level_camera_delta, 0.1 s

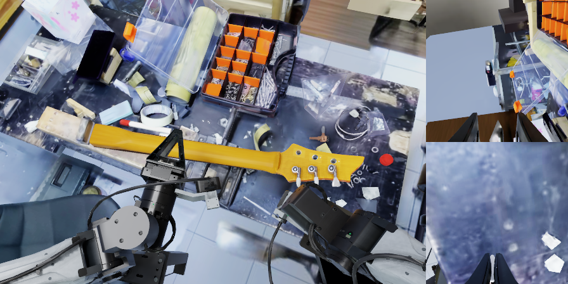R 159 691 63, 4 97 23, 50 -22 84, 5. L -116 504 195, 25 3 97, -14 99 1, 30. Camera 721, -9 93 35, 100 10 0

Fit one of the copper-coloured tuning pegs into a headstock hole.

R496465505498522505495
